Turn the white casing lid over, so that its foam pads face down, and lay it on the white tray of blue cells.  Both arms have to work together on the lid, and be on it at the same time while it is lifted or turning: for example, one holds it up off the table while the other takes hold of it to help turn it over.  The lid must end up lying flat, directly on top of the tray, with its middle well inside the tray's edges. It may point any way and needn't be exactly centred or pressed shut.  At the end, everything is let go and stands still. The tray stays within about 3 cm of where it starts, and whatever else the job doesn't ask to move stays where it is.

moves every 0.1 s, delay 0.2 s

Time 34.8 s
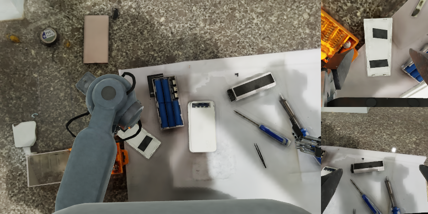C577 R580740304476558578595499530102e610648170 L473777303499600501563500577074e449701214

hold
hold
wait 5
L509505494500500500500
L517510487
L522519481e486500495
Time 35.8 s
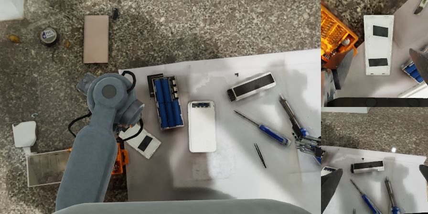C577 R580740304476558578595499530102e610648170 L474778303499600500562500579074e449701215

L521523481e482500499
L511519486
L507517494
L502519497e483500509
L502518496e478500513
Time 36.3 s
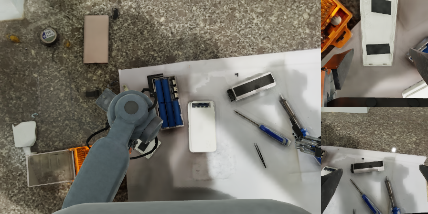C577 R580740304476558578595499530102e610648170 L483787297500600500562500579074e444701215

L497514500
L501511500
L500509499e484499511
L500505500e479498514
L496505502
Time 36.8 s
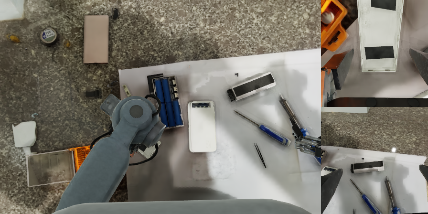C577 R580740304476558578595499530102e610648170 L485794295500600499561500579074e438701219

L499506502
L499508500e487498511
L499508500e483497514
L496504502
L499501501
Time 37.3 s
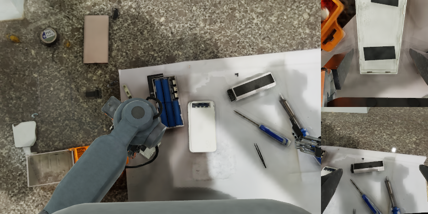C577 R580740304476558578595499530102e610648170 L484796295500600500561500579074e433701223

hold
hold
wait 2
R494502501498499503500 L499500500500501500460
R487503502496498505500 L499500500500501500460
R480505505494496508500 L500500501500500500460
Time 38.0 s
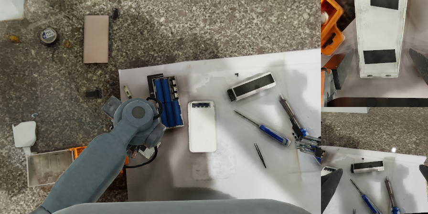C577 R579740304474558577595501531102e611649171 L484797296499600500562501578063e430700225

R474506506492495510500 L500500500500500500460e486497511
R474506507492495510500 L500492500501501498460e478495510
R473506506492495511500 L497483500502503498460
R474506506492495511500 L502480501505504491490
R474506507492495510500 L504482500507507486490
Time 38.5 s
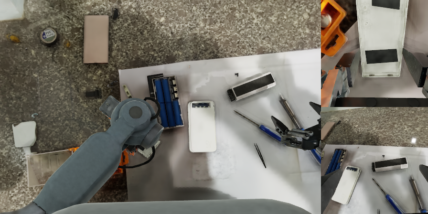C577 R566743307457562566590523536102e615653179 L483794296501600501563498577056e423698226

R474507507492495510500 L498484499507507486490
R473507507492496511500 L501482500507507485490
R474507506491496511500 L501483501507506485490
R474506506491495511500 L499484501507506485490
R474506507492495510500 L499484501507507485490
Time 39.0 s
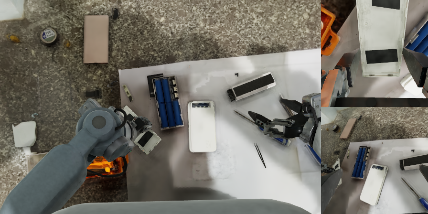C577 R552746309440560552580547538102e617661190 L484786298529595512569471566056e409693218

R474507507492495510500 L497484501507507485490
R473506507492496511500e503512533 L498484502507506485490
R474507507492496511500e504510535 L497485502507506486490
R475508505491495510500 L496487502507506486490
R474508505491495511500 L495488503507506486490e475482511
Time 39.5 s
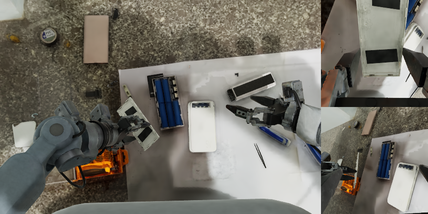C577 R538748312424553538565567536102e616669204 L485777299557580519565442550056e395685215

R473506507492495511500 L495489503506506486490e476482517
R474507506491496511500e496510536 L495489504506507487490
R474506506491496511500e497507538 L496489506507507487490
R475509504492495509500 L495489507507507486490e489491523
R473508505491495510500 L494489508507506486490e490491528
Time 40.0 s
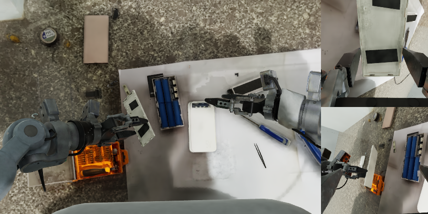C577 R525750314412541525547583529102e613676218 L484770301577561519553422534056e387679219

R473507505491495511500e486511537 L492491508507506487490
R475507506491496510500e486507539 L495490508507507487490
R475508504491495509500 L495490510507506487490e504500533
R473507503491495510500 L495488512507506486490e506500538
R474507504492496510500 L494491510507507487490
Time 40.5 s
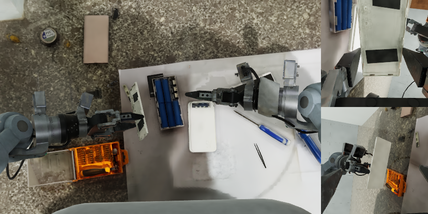C577 R509752316403524510525595518102e605682238 L484761304594532514530406515056e388679232

R475507504491496510500e473506540 L494491511507506487490
R474506503491495510500e470503543 L494491512508506486490
R476507502492495509500 L494494512507505489490e523504540
R476506501492496509500 L494496512505503492490e521501536
R480507500495498504500 L493500506503502497490
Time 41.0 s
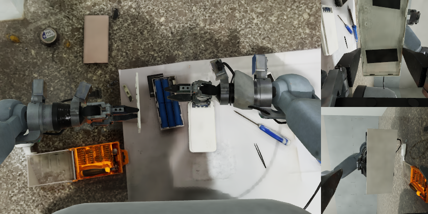C577 R496753317400505500505600506102e592686253 L483755307600506504506400501056e395682247

R484506502e490498512 L496503503
R487502501e498496509 L497501502
R487502496 L498499502
R491501497 L499499502e496494507
R492499499 L499498502e496493508
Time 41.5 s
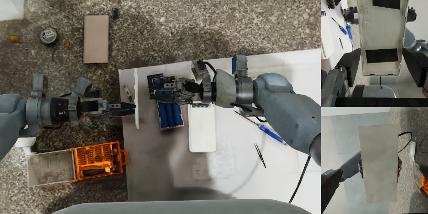C577 R487755318400499498499600500102e582688262 L482755309600501501501400499056e401682255

R493500499 L498501499
R492500500e500496508 L499500502
R491499500e500495510 L500499502
R492502497
R495501498
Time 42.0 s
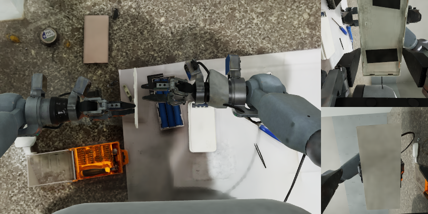C577 R483754318400499499499600500102e581687263 L482755309600501502501400498056e400681257

R497500499 Le497495506
Le497495505
L500501498
hold
hold
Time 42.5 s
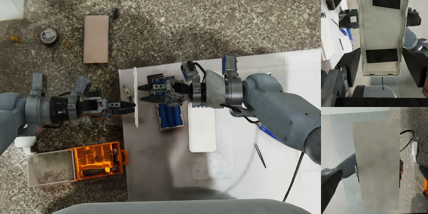C577 R481755317400499498499600500102e581687264 L482755309600501501501400497056e400680258

hold
hold
hold
hold
hold
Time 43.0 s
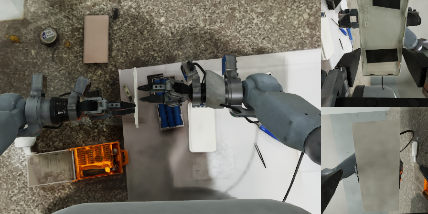C577 R481755317400499498499600500102e581687264 L482755309600501502501400498056e400680258

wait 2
R499499500500500500460
R499497500500500500460
R499497500500500500460
R501499500499500500460
R501501499499500500460
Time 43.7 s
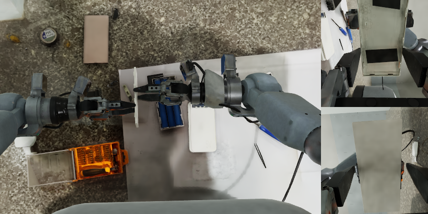C577 R481754317400499498499600501067e581687264 L482755309600501502501400498056e400680258

R501500499499500500460
R501500500499500500460
R501500500500500500460
hold
hold
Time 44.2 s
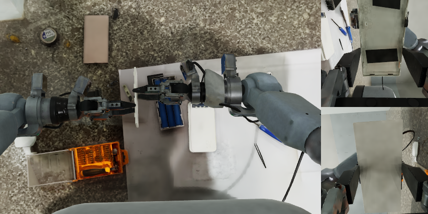C577 R481754318400499497499600501056e581687264 L482755309600501502501400498056e400680258

hold
hold
L499501500500500501530
L499501500500500501530
L499500500500500500526
L501499500500500499509
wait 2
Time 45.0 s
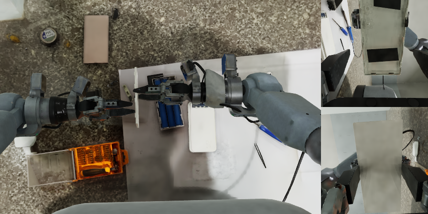C577 R481754317400499497499600500056e582687264 L481755309600502502502400497084e399679258

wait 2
R503501500500500496490 L494500499
R506501500501499491490 L487500499
R511499500501498487490 L476499500
R511498501502498485490 L469499502500499502500
R511499501503498484490e534475505 L468497503503498505500
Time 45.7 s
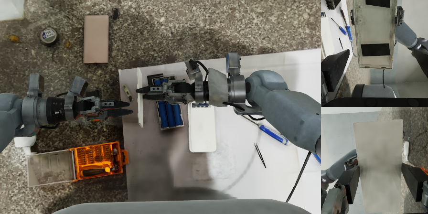C577 R485757318401513497513599501056e589683263 L477754309600501502501400498085e397678258

R509500500502498484490e530473510 L472495502506498507500
R509504498502496482490 L473493503507497509500
R508505499502497483490 L474491503506496509500
R507505502502498484490 L476490502506496508500
R507506502502498483490e509481515 L477490501506496508500
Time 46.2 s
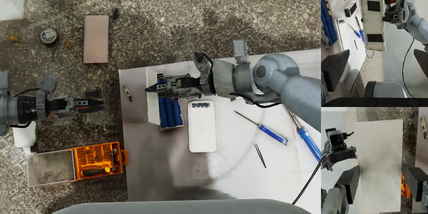C577 R492761320411545496545589504056e603673264 L461753312598516508517402489085e385669253

R506508501503497483490e506480519 L477489503506496508500
R506509501503496482490 L476489503506497508500e478473487
R505511501502497482490 L481490502505497507500
R503510501502498483490 L485492502504498506500
R501510500502498483490e490488523 L495494500502499503500
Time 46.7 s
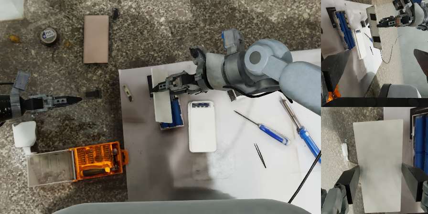C577 R498768322431573496572569508056e605667271 L448749314594530518533408480085e374657246

R501511501502498483490e487486527 L500497500
R503512502502496482490 L501498499
R502514501502497483490 L500500499
R501514501502498483490
R502515501502498482490e471496524
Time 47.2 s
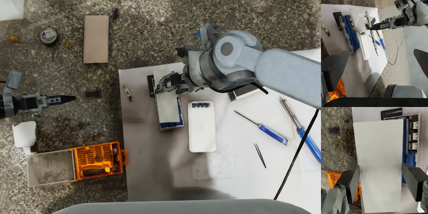C577 R500775323459591497590541511056e597664281 L446747314593532519536409479085e371653244

R501515501502498482490e467494526
R503515503502498481490
R503518502502498482490
R502518502502498484490
R502512500501499490490
